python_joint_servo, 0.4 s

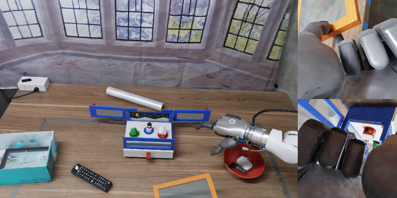R joints -7 -77 -73 -90 -30 36 -16, 545 -216 151, 23 34 -91, -80 -46 -37, 91, tips -64 -109 235, -61 -221 235, -17 -140 136, 2 -141 135, 18 -144 125. L joints 96 30 17 -135 -74 29 30, 288 -33 86, 39 -90 17, 3 -17 -98, 8, tips -54 155 223, -55 173 223, -28 144 137, -6 148 132, 11 151 128. Camera -40 31 918, 72 -2 -69, 0 -100 3
right.servo_j([-0.115, -1.351, -1.272, -1.573, -0.532, 0.621, -0.284])
right.gripper.move(0.091)
right.move_thumb(-0.064, -0.109, 0.235)
right.move_index(-0.061, -0.221, 0.235)
right.move_middle(-0.017, -0.140, 0.136)
right.move_ring(0.002, -0.141, 0.135)
right.move_little(0.018, -0.144, 0.125)
left.servo_j([1.681, 0.521, 0.288, -2.359, -1.290, 0.513, 0.520])
left.gripper.move(0.008)
left.move_thumb(-0.054, 0.155, 0.223)
left.move_index(-0.055, 0.173, 0.223)
left.move_middle(-0.028, 0.144, 0.137)
left.move_ring(-0.006, 0.148, 0.132)
left.move_little(0.011, 0.151, 0.128)

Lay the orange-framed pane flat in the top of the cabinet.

right.gripper.move(0.094)
left.servo_j([1.530, 0.734, 0.019, -2.301, -1.611, 0.762, 0.389])
left.gripper.move(0.000)
left.move_index(-0.054, 0.172, 0.223)
left.move_little(0.011, 0.152, 0.128)
